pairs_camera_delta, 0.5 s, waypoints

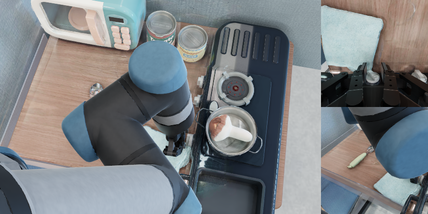R 43 60 757, 17 41 90, 20 -91 37, 28. Camera 758, 0 -37 -93

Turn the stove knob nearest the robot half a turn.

position x=+2 y=-6 z=+5 rotation rx=+0.2 ry=+0.1 rz=-0.1 grip=+1
